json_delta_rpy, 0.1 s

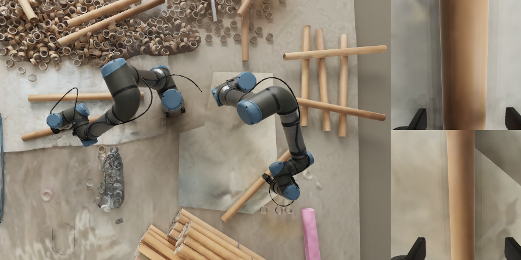R -611 -218 111, 1 0 -100, -88 -48 -1, 87. L 23 808 14, 0 0 -100, 100 0 0, 87. Camera -211 247 1663, 1 -7 -100, -25 -96 7

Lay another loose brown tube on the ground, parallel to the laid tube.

{"right": {"grip": 1.00}, "left": {"grip": 0.54}}
